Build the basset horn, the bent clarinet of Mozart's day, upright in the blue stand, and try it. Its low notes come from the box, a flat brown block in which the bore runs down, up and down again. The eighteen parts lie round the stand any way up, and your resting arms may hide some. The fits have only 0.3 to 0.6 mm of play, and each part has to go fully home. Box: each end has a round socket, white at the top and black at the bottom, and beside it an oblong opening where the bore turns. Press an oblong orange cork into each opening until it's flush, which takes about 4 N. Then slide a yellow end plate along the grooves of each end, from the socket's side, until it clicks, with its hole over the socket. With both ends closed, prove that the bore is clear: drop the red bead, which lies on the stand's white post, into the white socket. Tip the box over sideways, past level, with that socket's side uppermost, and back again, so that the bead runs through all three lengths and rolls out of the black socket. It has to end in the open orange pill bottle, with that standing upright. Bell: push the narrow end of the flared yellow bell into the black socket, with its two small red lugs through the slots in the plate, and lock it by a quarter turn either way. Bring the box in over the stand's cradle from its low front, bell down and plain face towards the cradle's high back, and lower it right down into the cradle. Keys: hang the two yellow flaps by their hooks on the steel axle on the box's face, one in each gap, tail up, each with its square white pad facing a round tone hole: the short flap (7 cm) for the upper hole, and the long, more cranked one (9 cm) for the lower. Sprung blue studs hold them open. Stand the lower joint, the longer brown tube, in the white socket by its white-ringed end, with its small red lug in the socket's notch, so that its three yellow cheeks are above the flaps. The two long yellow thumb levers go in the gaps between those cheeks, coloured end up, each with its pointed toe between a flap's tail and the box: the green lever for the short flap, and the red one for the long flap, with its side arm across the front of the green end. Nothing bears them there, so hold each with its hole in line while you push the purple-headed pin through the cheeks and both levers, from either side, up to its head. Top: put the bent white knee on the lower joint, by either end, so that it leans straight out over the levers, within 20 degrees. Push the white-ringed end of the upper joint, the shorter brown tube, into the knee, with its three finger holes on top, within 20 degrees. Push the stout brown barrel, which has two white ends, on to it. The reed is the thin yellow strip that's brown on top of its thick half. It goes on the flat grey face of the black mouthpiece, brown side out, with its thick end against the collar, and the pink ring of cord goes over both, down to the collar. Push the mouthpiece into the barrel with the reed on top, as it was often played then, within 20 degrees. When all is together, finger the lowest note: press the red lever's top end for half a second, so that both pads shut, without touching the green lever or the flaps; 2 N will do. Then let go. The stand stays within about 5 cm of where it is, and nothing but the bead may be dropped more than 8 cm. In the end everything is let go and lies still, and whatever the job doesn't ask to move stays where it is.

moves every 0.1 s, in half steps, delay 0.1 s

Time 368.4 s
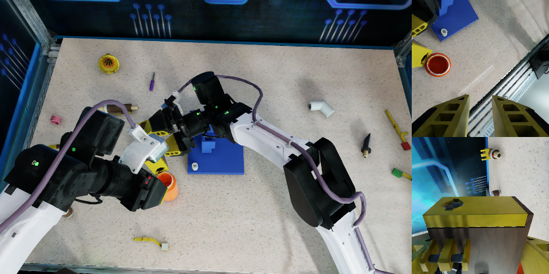C565 R473675331409519462523597492076 L483654295556582508572456446021

R498450483536496516490
R498448481540496518490
R499450480542494518490
R499454480543494519490
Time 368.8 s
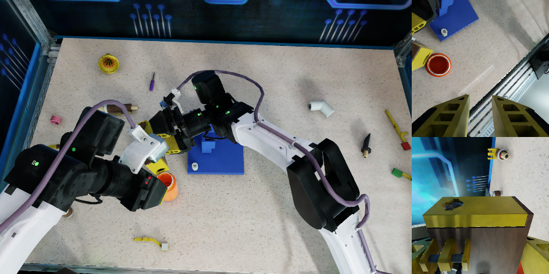C565 R473673329409518462518598504076 L483654295556582508572456446021

R499456480544496519490
R500456478544496519490
R499454476548494521490
R499450476553494523490
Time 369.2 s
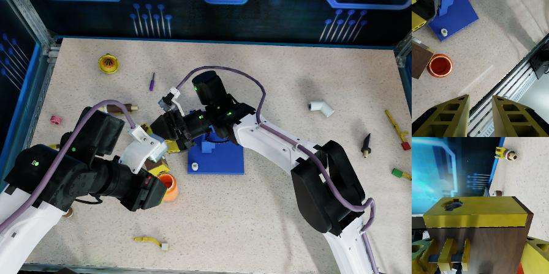C565 R473670327410518461512598518076 L483654295556582508572456446021

R499452476559494525490
R503452474560494527490
R501454475561494526490
R500462482548498521490
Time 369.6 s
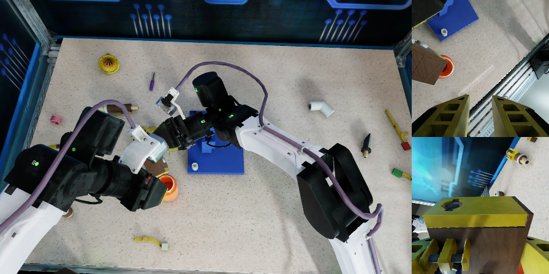C565 R474667323410518460502593537076 L483654295556582508572456446021

R497468490536500516490
R496474495525502510490
R497478499521504507490
R496478497519504507490
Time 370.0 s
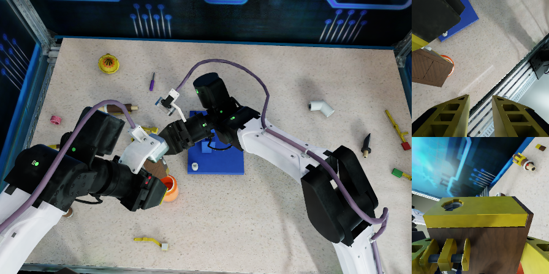C565 R474665322410517460496588547076 L483654295556582508572456446021

R496478497516504506490
R496476497513504505490
R496480500509502505490
R498490501505502502490
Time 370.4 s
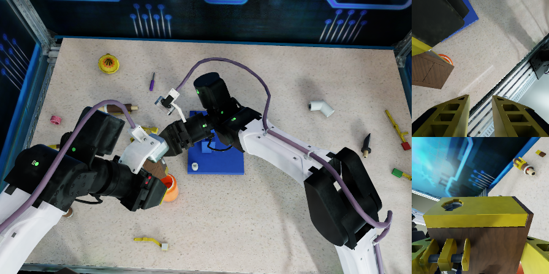C565 R474663322409518462495585553076 L483654295556582508572456446021

hold
R501508502
R501508502
R501504502
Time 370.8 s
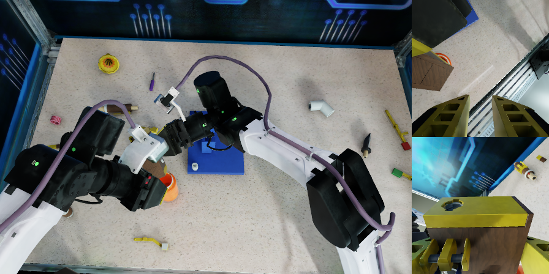C565 R474662322409518463495584555076 L483654295556582508572456446021

R500504500
R500504500
R500504500
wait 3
R502492504503500501490
R502482508505500502490
R498470519509498505490
R492456528512498506490
R489456537512498506490
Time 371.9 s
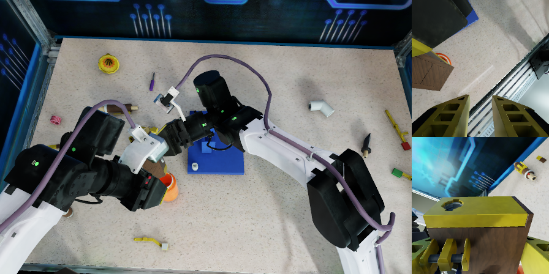C565 R473660322409518463494582556076 L483654295556582508572456446021

R489480532
R492518528496498495490
R493546528487498491490
R494552529486500489490
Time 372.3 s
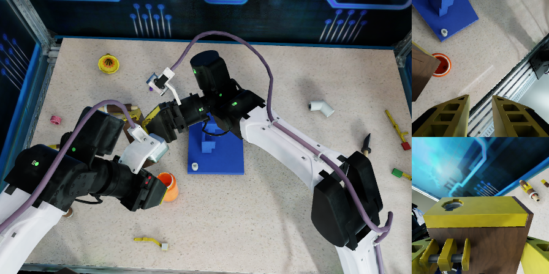C565 R471649326408516464489576564076 L483654295556582508572456446021

R496544529487500491490
R499530529490500494490
R499524525492500497490
R501526521492500497490
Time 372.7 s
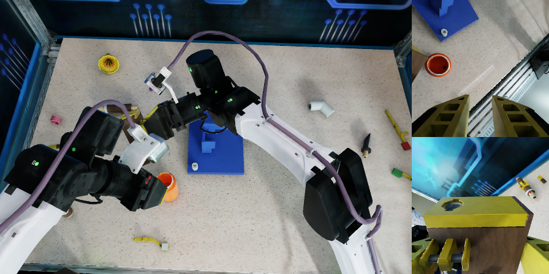C565 R470651328408518464491578562076 L483654295556582508572456446021

R502532517491498495490
R501532515491498495490
R501532515491498495490
R502534514491498495490
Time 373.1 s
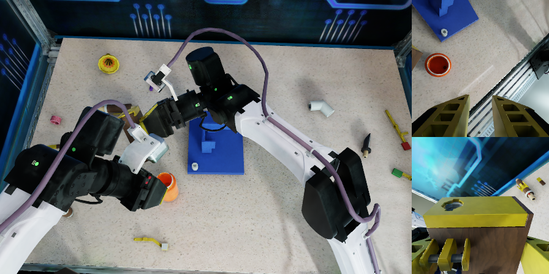C565 R470651329408518464491578562076 L483654295556582508572456446021

R503530512492498497490
R504518505495498498490
R503502496
R501490493
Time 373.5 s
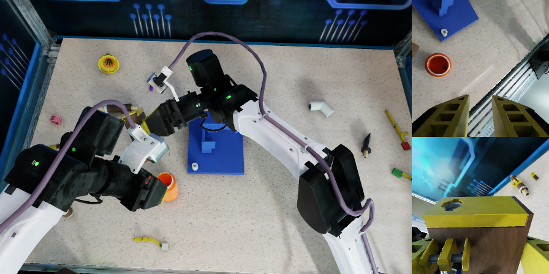C565 R470656331409519464494580559076 L483654295556582508572456446021

R499490494
R497492495
R498492496
R498492496
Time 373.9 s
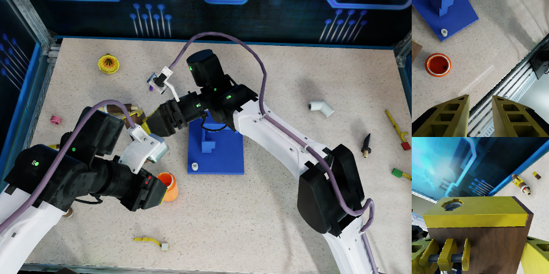C565 R470656330409518463492581559076 L483654295556582508572456446021

R500492500
R500494500
R500494500
R500494500
R511496504489506492490 L500502500500500500540
R522498509477512484490 L500504500500500500540
R534498510465516477490 L500504500500500500540
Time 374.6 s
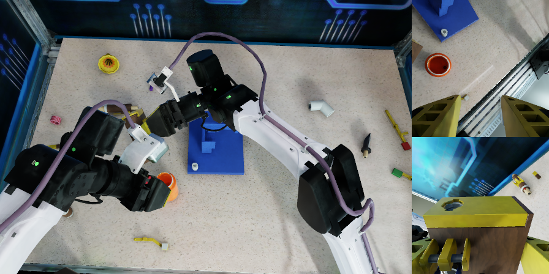C565 R471656330409519463493581558076 L484654295556582508572456446051

R543494515457522472490 L500504500500500500522
R550490516456526468490 L499504498498500501512
R552486511456528468490 L499504498
R553486503456528468490 L499506498
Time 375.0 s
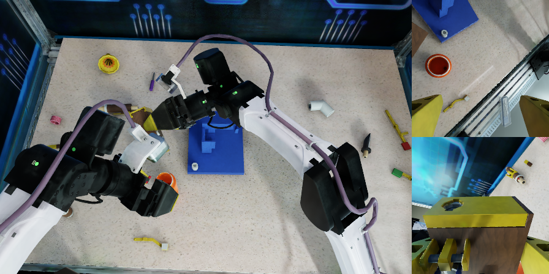C565 R475657333409522466505590542076 L484654296557582508571456445082

R553490499453528467490 L499504498
R553496499453528467490 L499504498
R554504501452528465490 L499504498
R557508499452530465490 L499504498
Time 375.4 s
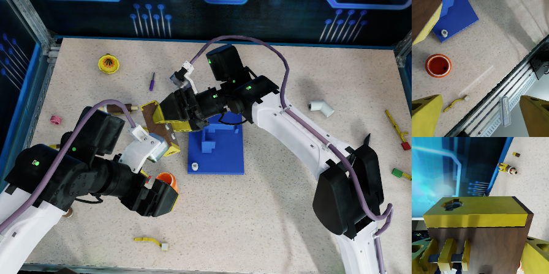C565 R481655334408526470520595523076 L484654296556582508572456446082

R558510496450530466490 L499504498
R558510492450530466490 L499502498
R557508490450530466490 L499504498
R558508487451530468490 L499502498
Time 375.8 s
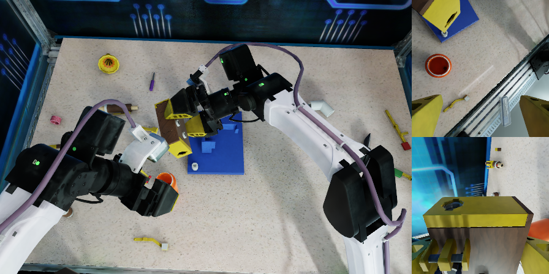C565 R488656334409533475534594500076 L484654296556582508572456446082

R561510484451530468490 L499502498
R562514481450530466490 L499502498
R562514481450530466490 L499502498
R562518477449530467490
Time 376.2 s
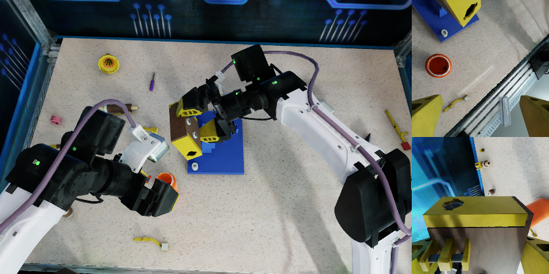C565 R495657334410539478543587477076 L484654296556582508572456446082

R563520474449530467490
R564522471449530467490
R563522470449532469490
R561522466452530470490 L498506528504494503500
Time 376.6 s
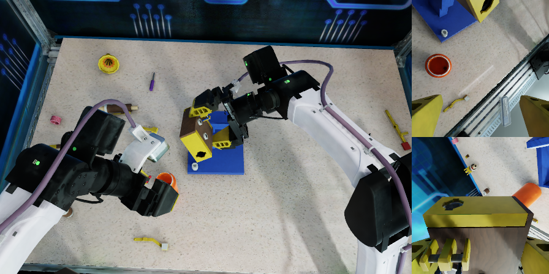C565 R502659332413545480549575455076 L484654296556582508572456446082

R559520465452530470490 L496510557509488505500
R550516469459524475490 L497510568512486506500
R547518469462522476490 L496504584516484506500
R549522468462522476490 L497496595520482504500
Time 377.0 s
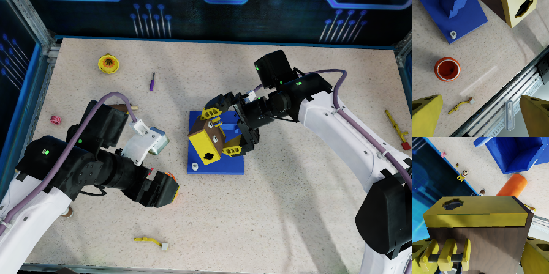C565 R508660330415550482549561438076 L483658301553584510576459449082

R550524465461522474490 L495492605524482504500
R551522462461524474490 L495486614529480504500
R552520461461524474490 L494480616530480503500
R552520460461524474490 L492480617529480504500
